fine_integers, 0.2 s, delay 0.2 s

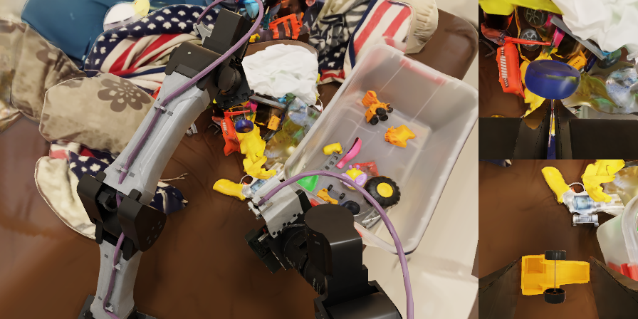R 269 -23 200, 48 61 -63, 83 -55 10, 67. L 530 120 180, 54 -3 -84, 45 -83 32, 3. Camera 145 2 770, 38 12 -92, 29 -96 -1
26857,-2305,20039,-22431,-12637,-11336,6729,52985,12025,18012,27286,8095,7927,287

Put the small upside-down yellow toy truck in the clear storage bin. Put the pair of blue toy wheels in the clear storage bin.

29493,-7593,23849,-23501,-11320,-12628,2732,53368,4848,23688,25525,5195,8996,0
